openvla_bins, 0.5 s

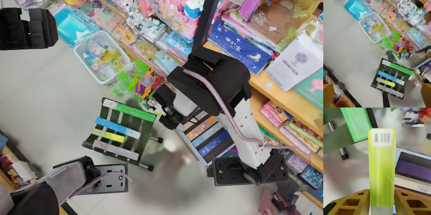R 31 42 899, -17 18 97, 61 -75 24, 24. L -266 -144 437, -4 -25 97, 100 -6 3, 93. Camera 704, 0 -28 -96

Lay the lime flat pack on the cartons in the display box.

168 130 136 127 137 154 51 128 128 128 128 128 128 255
